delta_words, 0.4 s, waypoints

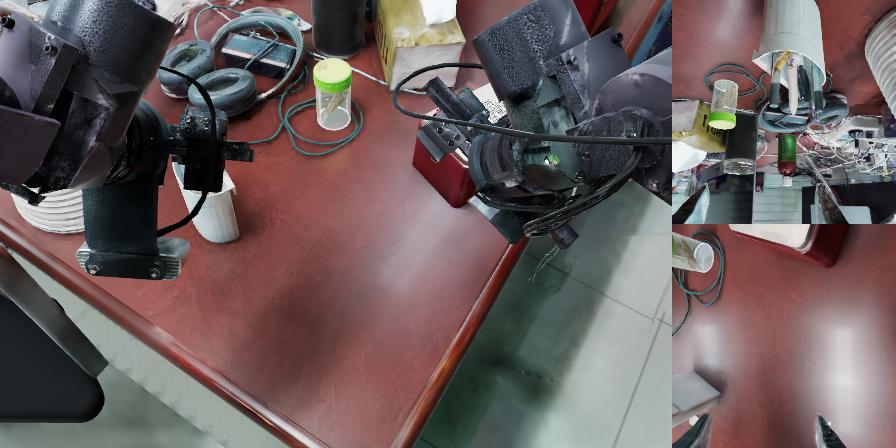R 111 406 335, -20 83 52, 67 50 -54, 49. L -138 364 334, 8 75 65, -99 0 12, 52. Camera 597, 0 82 57, 100 0 0

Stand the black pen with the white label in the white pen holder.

done
